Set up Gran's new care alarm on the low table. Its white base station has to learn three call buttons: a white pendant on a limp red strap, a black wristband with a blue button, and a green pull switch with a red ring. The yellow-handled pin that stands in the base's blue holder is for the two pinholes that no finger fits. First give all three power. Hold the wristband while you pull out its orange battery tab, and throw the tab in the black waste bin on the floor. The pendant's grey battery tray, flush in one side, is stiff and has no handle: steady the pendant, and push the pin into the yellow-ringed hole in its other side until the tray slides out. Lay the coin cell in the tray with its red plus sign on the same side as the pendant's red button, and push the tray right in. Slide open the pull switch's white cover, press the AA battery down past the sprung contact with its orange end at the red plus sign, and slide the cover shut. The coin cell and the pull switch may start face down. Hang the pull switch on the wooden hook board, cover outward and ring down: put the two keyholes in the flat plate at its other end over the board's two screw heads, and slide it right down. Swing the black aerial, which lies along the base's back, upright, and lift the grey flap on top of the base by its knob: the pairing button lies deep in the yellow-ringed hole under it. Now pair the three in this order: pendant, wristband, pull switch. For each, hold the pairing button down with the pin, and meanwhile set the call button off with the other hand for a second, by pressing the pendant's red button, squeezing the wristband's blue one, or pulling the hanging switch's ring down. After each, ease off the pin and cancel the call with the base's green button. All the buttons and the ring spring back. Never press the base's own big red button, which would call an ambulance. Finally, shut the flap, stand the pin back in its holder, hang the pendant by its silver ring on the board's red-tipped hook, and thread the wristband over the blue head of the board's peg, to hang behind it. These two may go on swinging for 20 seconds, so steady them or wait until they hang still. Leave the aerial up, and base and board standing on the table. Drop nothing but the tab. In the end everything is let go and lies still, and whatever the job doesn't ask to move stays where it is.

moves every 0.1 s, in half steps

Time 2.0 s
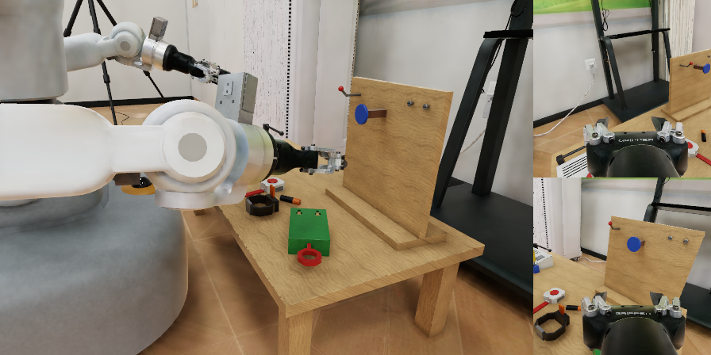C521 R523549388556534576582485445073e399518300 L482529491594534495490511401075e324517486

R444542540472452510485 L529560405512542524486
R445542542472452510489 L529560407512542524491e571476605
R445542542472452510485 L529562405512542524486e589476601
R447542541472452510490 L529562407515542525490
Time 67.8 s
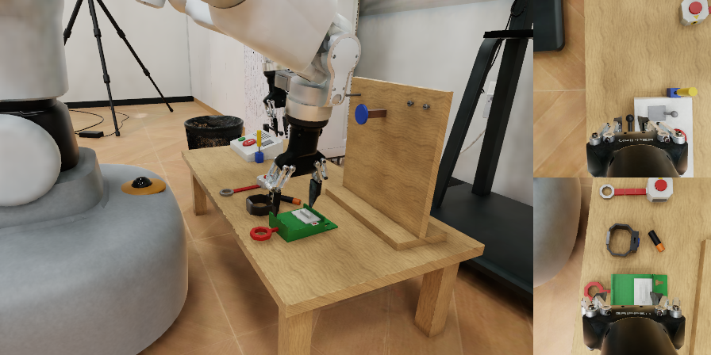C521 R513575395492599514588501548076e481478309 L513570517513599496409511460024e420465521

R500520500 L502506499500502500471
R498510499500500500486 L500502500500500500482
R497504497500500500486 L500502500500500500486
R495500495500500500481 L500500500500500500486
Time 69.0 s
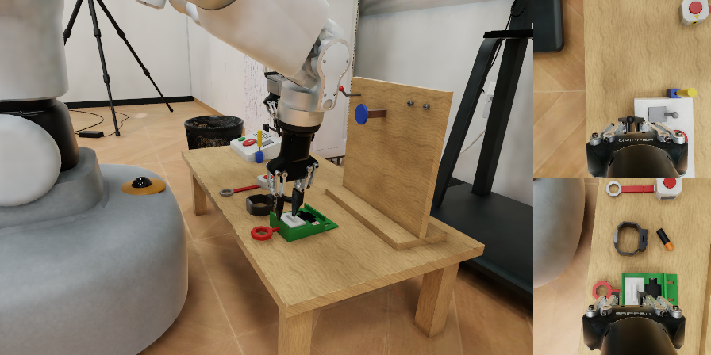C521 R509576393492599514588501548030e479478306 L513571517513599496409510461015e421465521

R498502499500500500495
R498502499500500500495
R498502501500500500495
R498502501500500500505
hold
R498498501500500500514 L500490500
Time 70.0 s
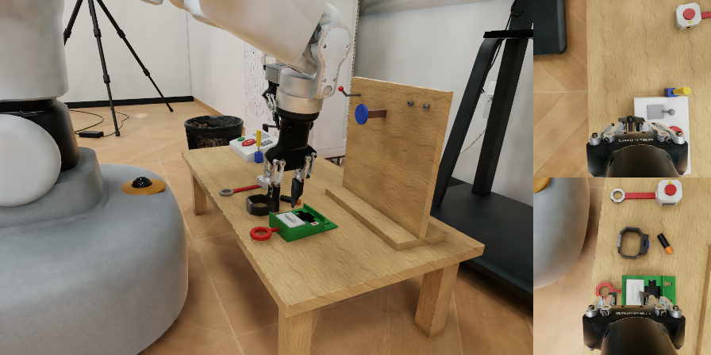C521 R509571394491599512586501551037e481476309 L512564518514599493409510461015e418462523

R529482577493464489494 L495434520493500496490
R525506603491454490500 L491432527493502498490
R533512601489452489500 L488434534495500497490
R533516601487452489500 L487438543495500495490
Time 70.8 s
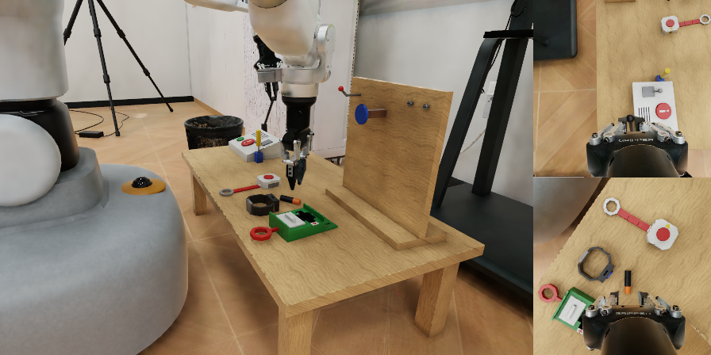C521 R517573424501600498551501586032e495474343 L506544532518597483408510462015e408454530

R507498496 L475468571495498497490
R504498499 L477478568495498497490
R504498501e505480505 L478486564497496497490
R504498501e507476504 L483494552e491488504
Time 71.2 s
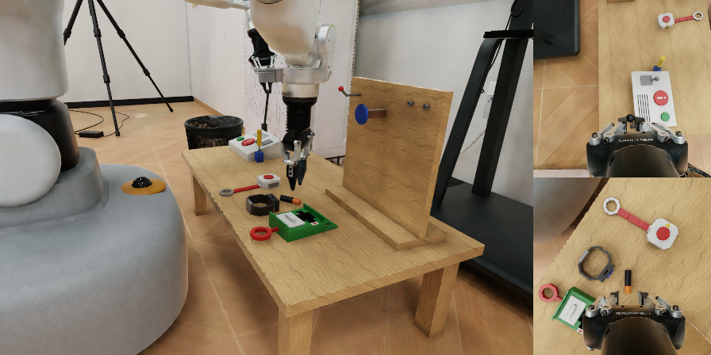C521 R517573423501600498551501586032e495473343 L502540542519596479408510462015e405453531

R505498497 L485498543499498498490e495486503
L489502530
L493502520
L497502511
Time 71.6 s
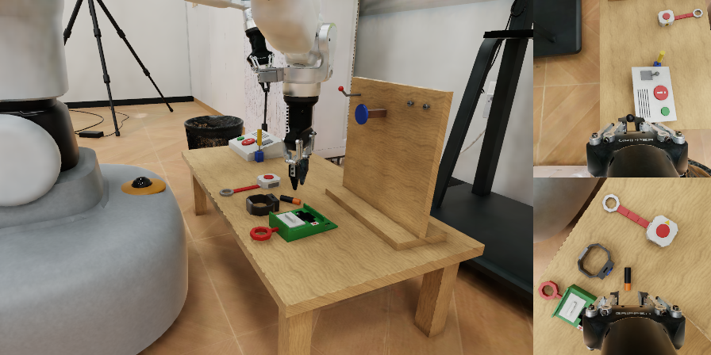C521 R518573423501600498551501586032e495471344 L501540545520596479408511462015e404452532

L496502509
L496502509
L496502509
L498502507
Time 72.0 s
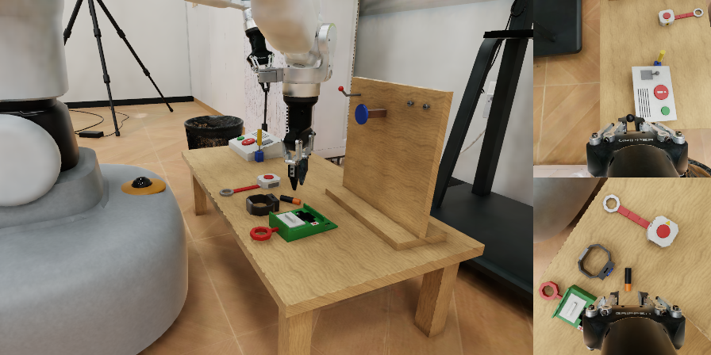C521 R518573423501600498551501586032e495471344 L501540546520596479408511461015e404452532

L497502505
L497502505
L497502505
L497502503
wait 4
R483524513500502500500 L498502501500500500516
R465548524 L498502501500500500516
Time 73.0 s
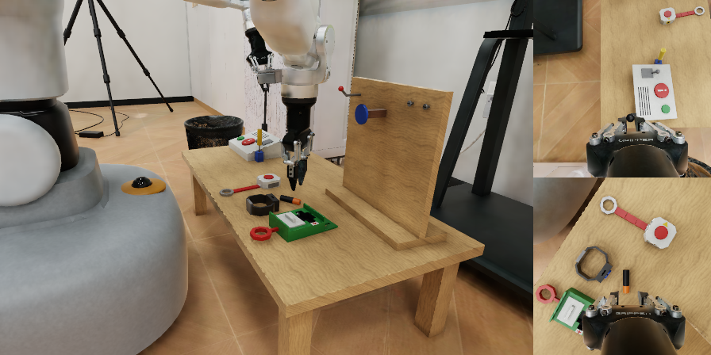C521 R517574424502600499552500585032e495471344 L501540547520596480409511461016e404452532

R469552515 L494482508498500501513
R489538499 L493458512
R505524495500502500490 L492458502496484493500
R503518497500500500490 L492472484493470483500e421482529
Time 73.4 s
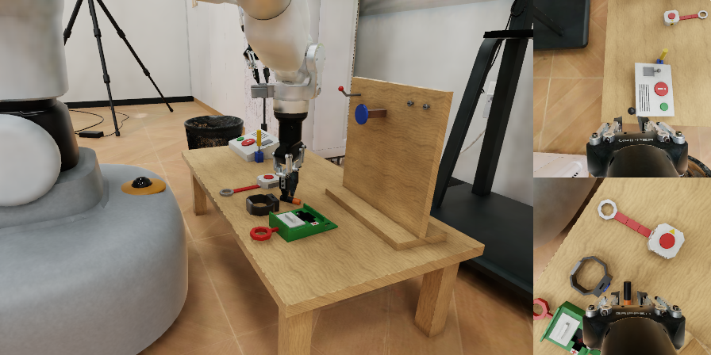C521 R513582427501600499552501585027e495476347 L498535550525595481413513452028e397450534

R501512498500500500471 L487502450488456476495e383504535
R501504498500500500476 L485524429485448475495
R501502498500500500486e503488505 L483534411483446474492
R501502498500500500488e503488505 L482534408482446472494
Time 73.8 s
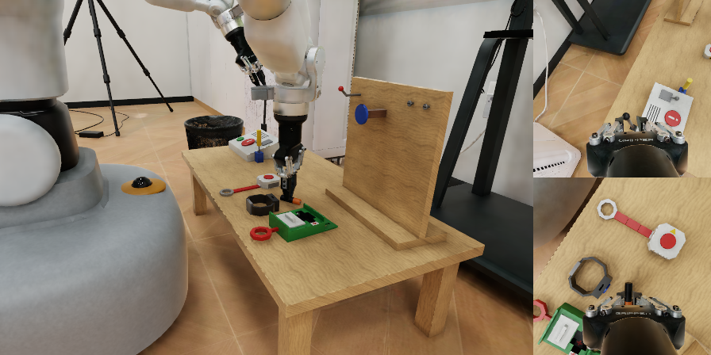C521 R513583427501600499552500585013e495475347 L498537543549587488440523424024e376453539

R503502495498500501488 L470544402481446476491
R501502498498500501488 L473542408483444475494
L484530407482444472492
L482534408482444472494
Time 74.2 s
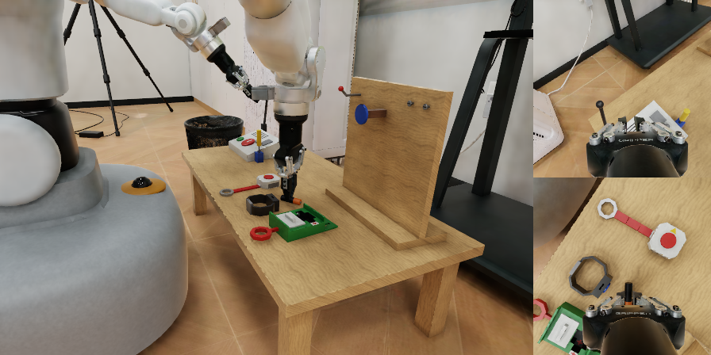C521 R513583426501600499552501585013e495475348 L494546528568573507488520403014e359462538

L478538411482442472491
L477538407480442472494
L480544410483448474500
L484548417485454473500
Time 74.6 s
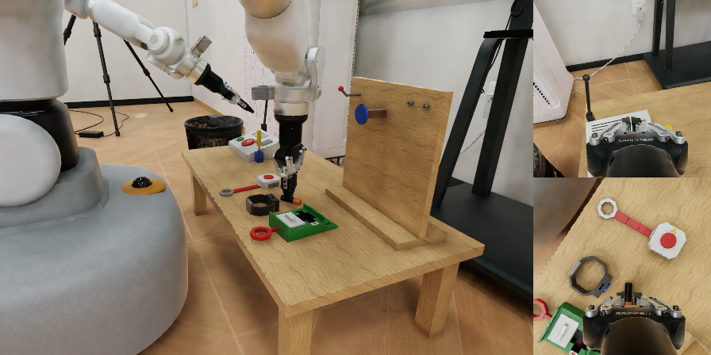C521 R513583426501600498552501585013e495475348 L491552515575558532533508406004e361473536

L484566438491470473500
L486578456499484473500e518590468
L483594482508492475500e507586463
L485600490510496475500
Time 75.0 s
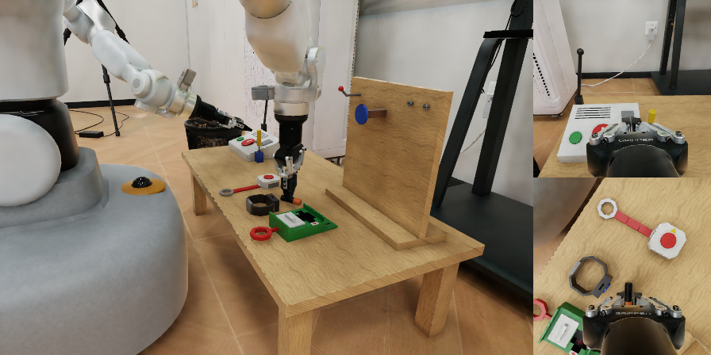C521 R513583426500600498552501585013e495474348 L490566507582540540544501410004e366488530

L485568500505498488500
Re502490501 L490534503
Re502490501 L505498503
L504496501
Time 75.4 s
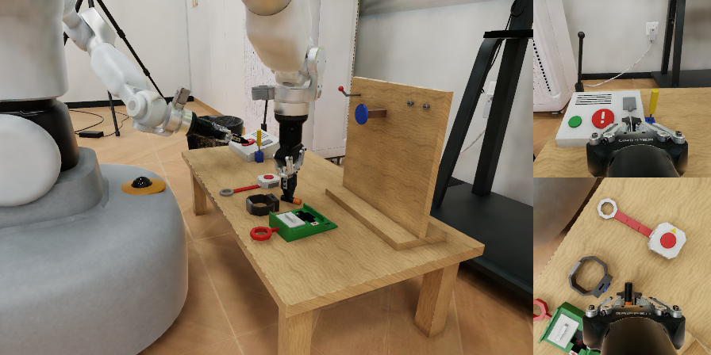C521 R513583426500600498552501585013e495473348 L487573507583538541544501410004e367493528

L504496501
L506494500
L504496501
L502496501
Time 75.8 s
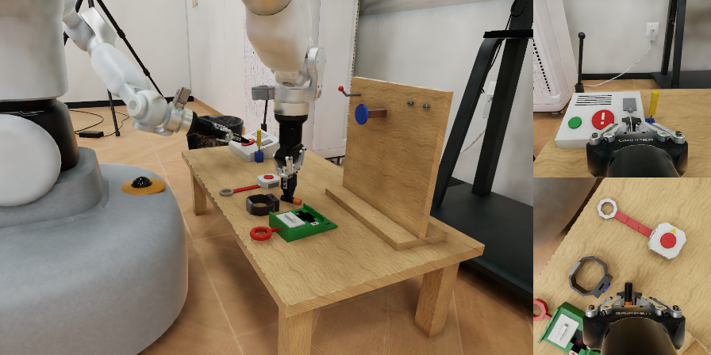C521 R513583426500600498552501585013e495473348 L488572507583537541544501410004e367493528

L502498499
hold
R499468498 L516510504
R499436498 L527520507
R506424492504506501490 L530518511
R510432483507512502490 L524512512
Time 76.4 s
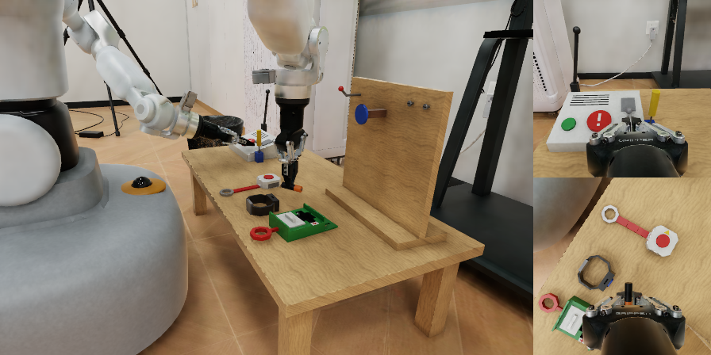C521 R514573424500600499555501584013e496469343 L492575508583537541544500410004e370495527

R515464448508526508490 L515506510
R518486429511536511490 L510502508
R526502410514544513490 L510490506495500512500
R522508409516544512490 L511476503490500523500
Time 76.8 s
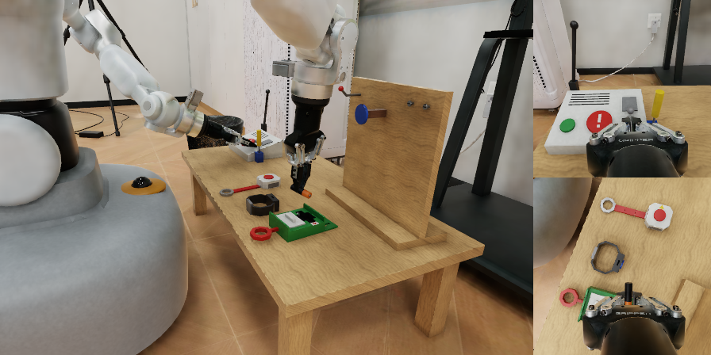C521 R518571410493599509574500567013e492468327 L494576510580544541545501411004e371494528

R523508407516544512490 L516458506486500526500
R521508408514544515490 L519454503486502526500
R514504444508528508490 L522456505485502529500
R507500481502510501490 L522460506484500533500e521478509
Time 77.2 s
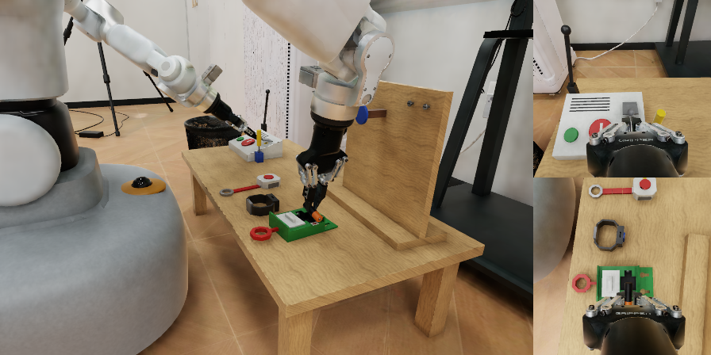C521 R521573395489598518588501547013e485469312 L495571511566567534544502410004e374486531

R498496507 L527460509484500533500e532486504
R500494506 L532462512483500531500
R500496506 L534468518484500533500
R500496506 L535472522484498533500
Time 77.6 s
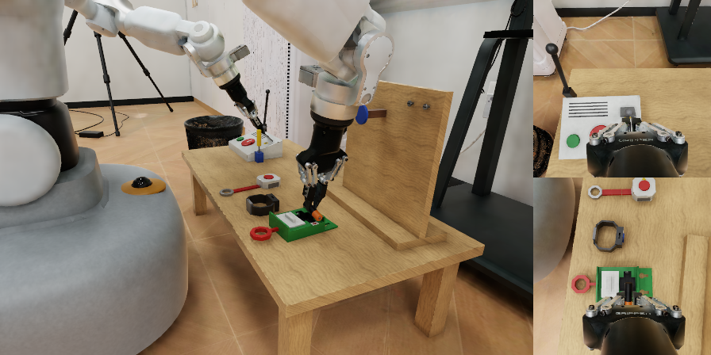C521 R521573395489598518588501547013e485470312 L499566511546586523543501410004e383483531

R499496504 L537478523486498533500
R499498502 L536486526486498533500
L525490522493498519500e559468495
L513494519e521474503
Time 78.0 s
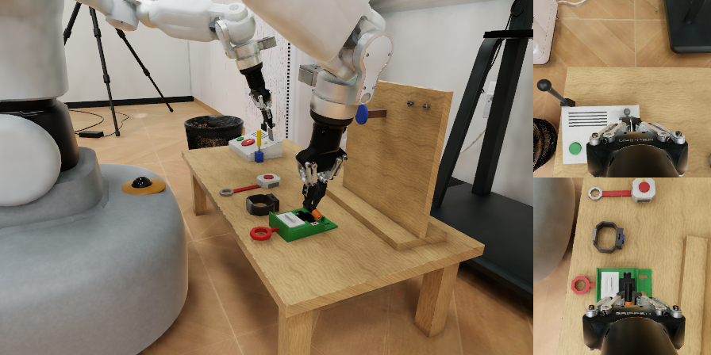C521 R521573396489598518588501547013e485470312 L505563514531594516543501410004e396479530

L496504509
L497506503
L496504501
L496504501
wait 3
R489504520 L486470495
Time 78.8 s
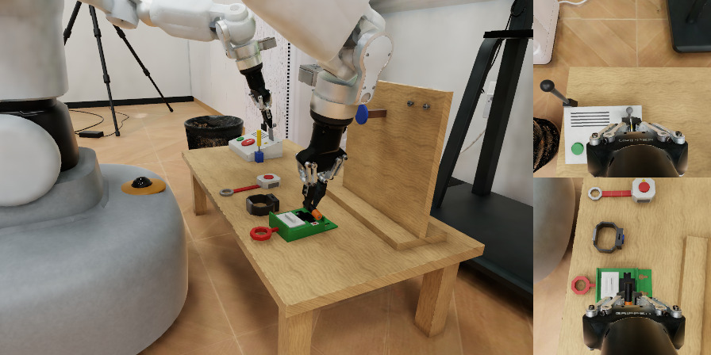C521 R521573396489598518588501547013e485470312 L503563514530594516543502410004e396476530

R479510539 L474442488500502500500
R480514532 L483446484503530503500
R492518510 L492468479506558509500e542294518
R501512498 L484488496514574515507e573250487
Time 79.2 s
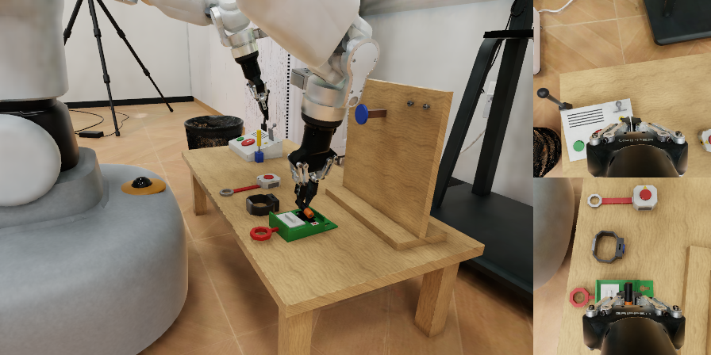C521 R518575401489598519588501547013e486471315 L502556508531595509523502403005e398458533

R503506497 L479492508517584518507e588256450
R501504498 L472492518518592520510e586294434
R501504498 L469488531520592522507e567350435
R501502498 L468490527520592522509e556400440
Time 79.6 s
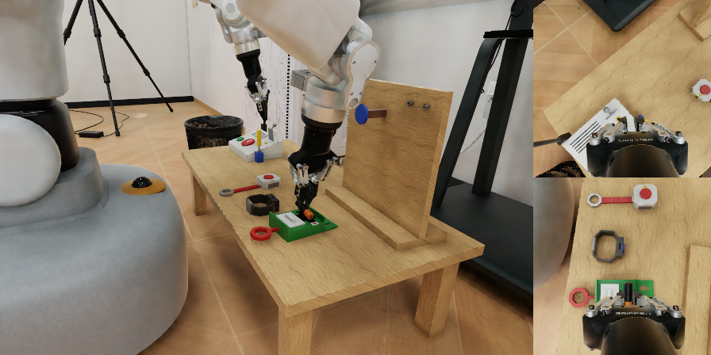C521 R518575401489598519588501547013e486472315 L500555505525597500466509406015e412429525

L476492512516586521506e554430440
L486494502513578517508
L494494500512574513506
L494494493510572514513
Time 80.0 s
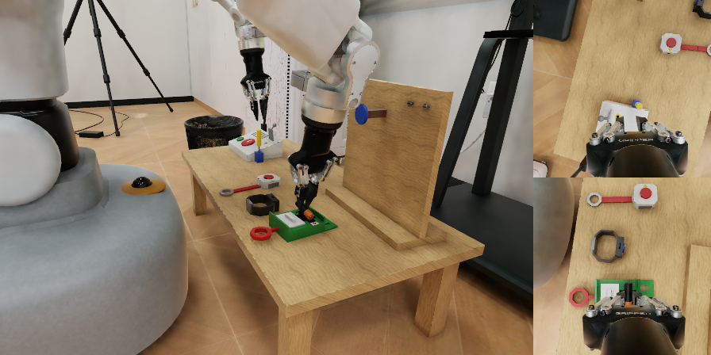C521 R518575401489598519588501547013e486472315 L496555504512599497419508442024e422419514

L494494491510572514511
L496494493510574514508
L496494491510574514500
L501496496506542507500e513502486
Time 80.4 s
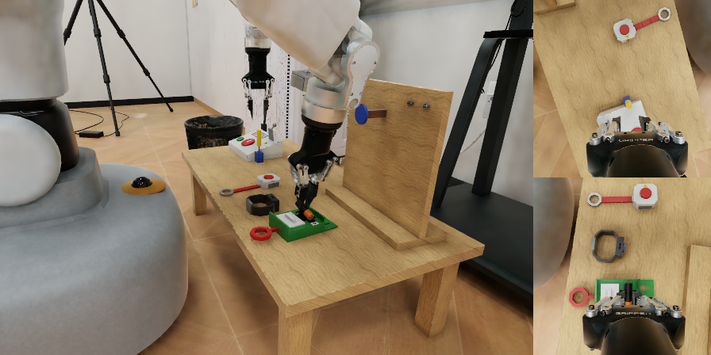C521 R518575401489598519588501547013e486472315 L495554502502600500401502489033e429417506

L504498499502510501500e499506504
hold
hold
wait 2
R502506499 L500532485
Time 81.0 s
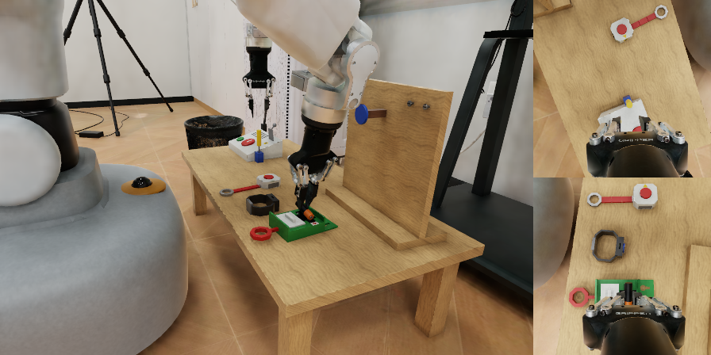C521 R518575401489598519588501547013e486472315 L496554502502600500400502491033e429418506

R502510499 L499564471
R499514498 L495572474
R498514501 L497560488e508552514
R501510496498498501490 L502540499500500500488e499542519
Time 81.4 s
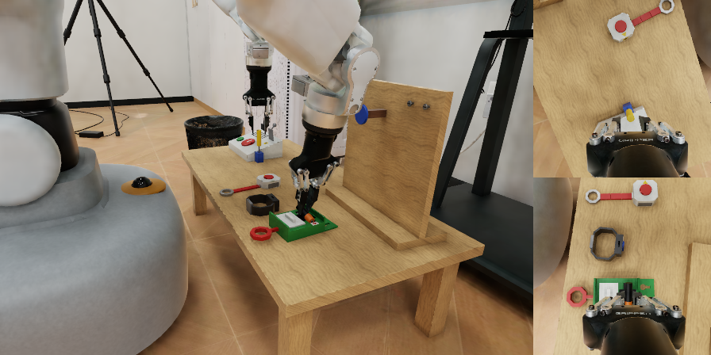C521 R518578401489598519588501547013e486472315 L495566499502600501400502492032e432426507

R504508493496498499490 L499530496498498499488
R502510493486500493490 L501514498498500499469
R499512498478500487490 L500504500500500500475
R493510506481498491490 L502500499500500500486
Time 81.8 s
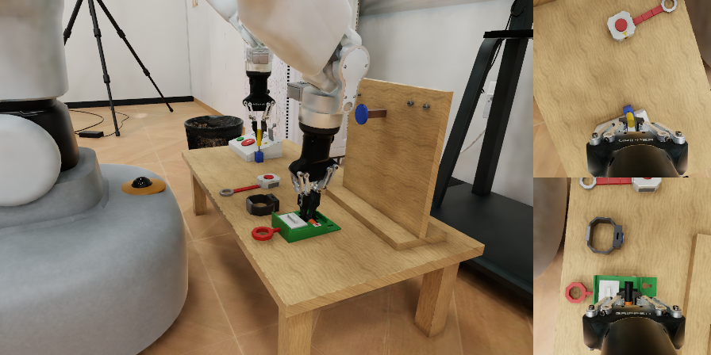C521 R520580399495600508588501547013e488472319 L496569499502600500400502491013e432429508

R493510506486498493490 L500500500500500500487
R497510503488498493490 L500500500500500500487
R497512503488498493490 L500500500500500500487e492510510
R494510502491498498490 Le492510510
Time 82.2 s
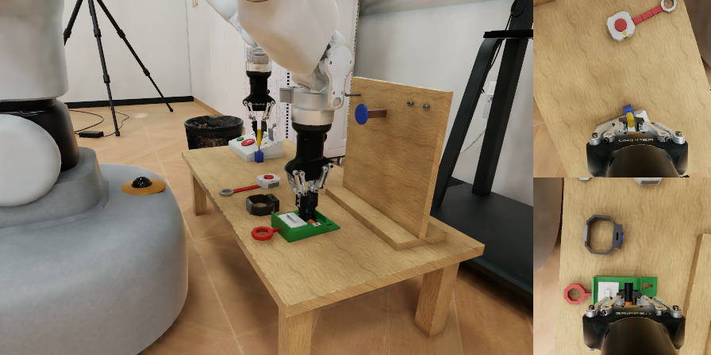C521 R520581400499600500588501547013e490472324 L496569499502600500400502492013e432430509

R494508502
R494506500
R494506500
R494506500
R494506500
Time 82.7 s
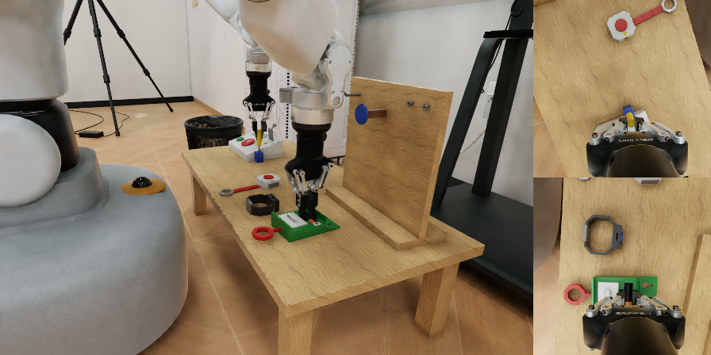C521 R520581400499600499588501547013e490472325 L496569499502600500400502491013e431430509

R494508500
R494506500
R494506500
R494506500
R494506500
R494506500
R494506500
R498504499500502500514 L500476500
R501500498500502500506 L500454500
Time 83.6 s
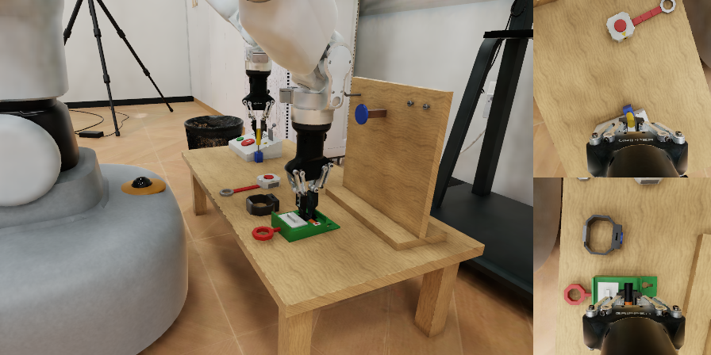C521 R520581400499600499588501547017e491472324 L495567499502600500400502491013e430429510

R501480498500502500506 L502438501
R500460500 L502438501
R500454500502500501510 L501444527504500482490e442462538
R498458499507500502510 L501452551507502465490e411464561
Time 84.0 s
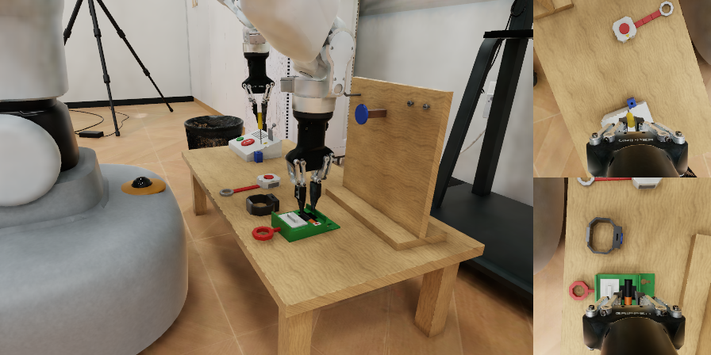C521 R520575399499600499589501546025e490469322 L496556503511599503401511492013e424422513

R497472490512500507529 L493472552506502467490
R496482486517500508524 L491490537504504474490
R500488484517502508539 L499514521502502485490
R497492482517502510527 L499532511
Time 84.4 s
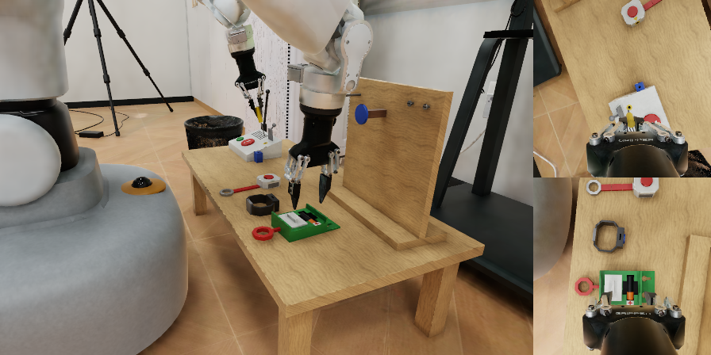C521 R519571397493599511588501547063e487468315 L496555511526596505404526493013e412420521

R497494490510502506517 L504524499
R502498493502502501505 L502508501
L504498501
L504498499
L504498499
L504498501
L504498501
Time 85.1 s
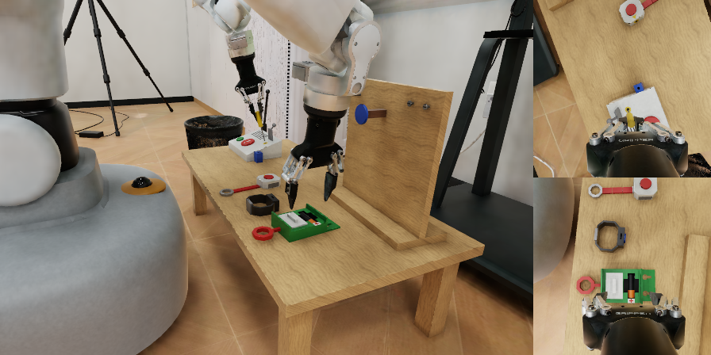C521 R520571395492599513589501546074e486468312 L496557511526596505404526493013e414422521

hold
hold
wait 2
R494520508 L500502500
R490540517 L499504498502498501490
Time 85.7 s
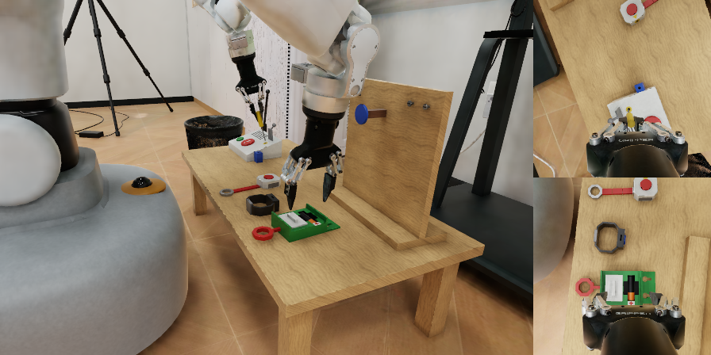C521 R519573397492599514589501547074e486469313 L496557511526596506404526493013e414422521

R490538511500500500493 L499506498
R498522501498502501493 L499508496
R505508497500502500483 L498510501
R506502498500500500487 L500510500
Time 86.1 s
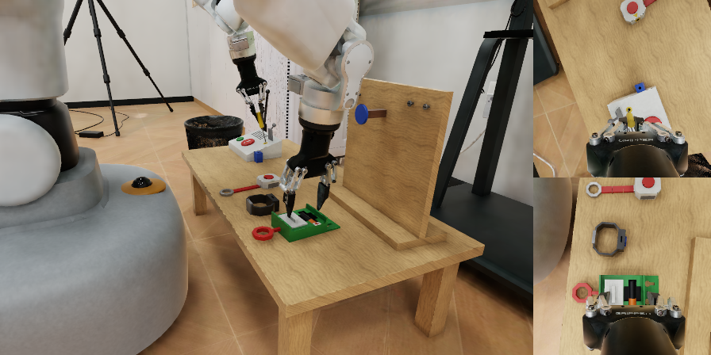C521 R518577398491599514589501546062e486471315 L497558511526596506404526493013e415422520

R508500500500500500484 L500508500
R513498501499500498490 L500508500
R513498503499500498485 L500508500
R513498503500500500489 L499510498
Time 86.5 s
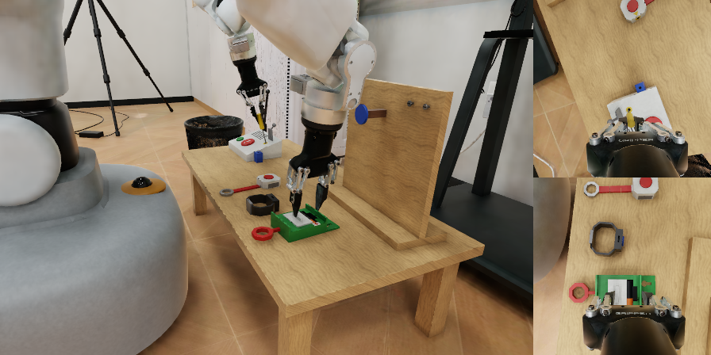C521 R519577399492599514589501546047e487471316 L497559511526596507404526493013e416423520

R513498503498500501485 L499510498
R513498503498502501490 L502510499
R513500503499502498480 L502506499
R513500501499500498484 L500504500
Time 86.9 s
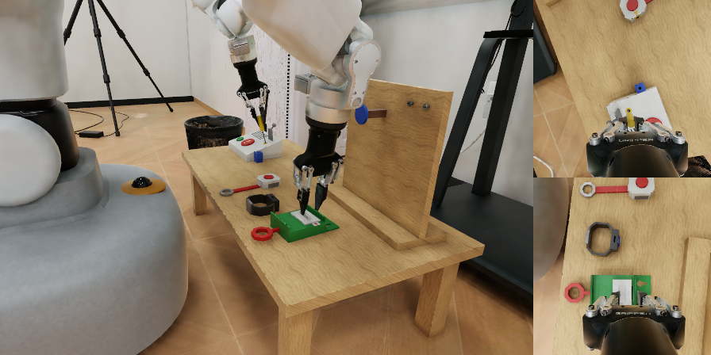C521 R521577400491599514589501546027e488471317 L497561511525597506404526493013e416424520

R508500500500500500489
R506500500500500500494
R506500498499502498494
R506500498499502498494
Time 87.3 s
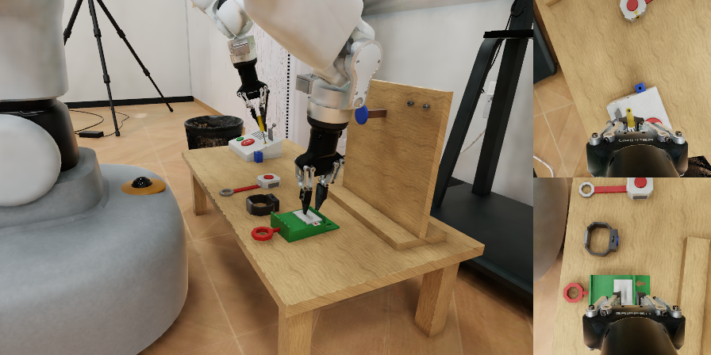C521 R522577400491599514589501546025e488471318 L497561511525596506404526493013e416424520

R505500497500500500504
R503500497
R503500497
hold
hold
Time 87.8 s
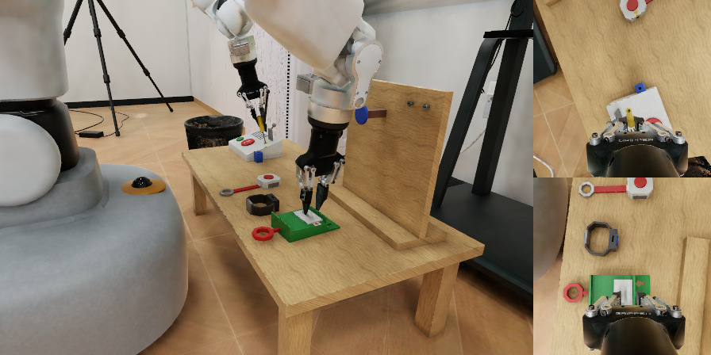C521 R522577400491599514589501546025e488471318 L497561511525596506404526493013e416424520

R502498499500500500514
R502496499500500500508
R498468499500510500508
R495444497500520500500
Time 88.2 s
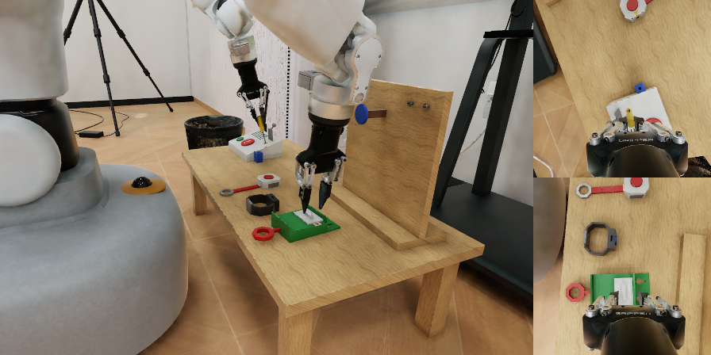C521 R522573399492599513591502541034e488470317 L497561511525596506404526493013e416424520

R488456501502546499512
R481486499504570499511
R471506493504576499518
R485506467495590497513e532316541
